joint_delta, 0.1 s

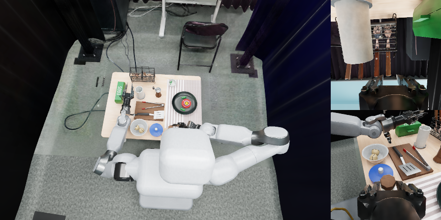R joints 31 27 -102 131 63 -12 1, 298 -6 138, 20 72 -67, 96 -29 -3, 39. L joints 61 -58 -16 -83 150 25 5, 628 328 171, 98 -6 18, 5 100 2, 34. Camera -21 28 1351, 35 1 -94, 5 -100 1

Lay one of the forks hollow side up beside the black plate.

R498466473514449504489461 L498506508500497502504499
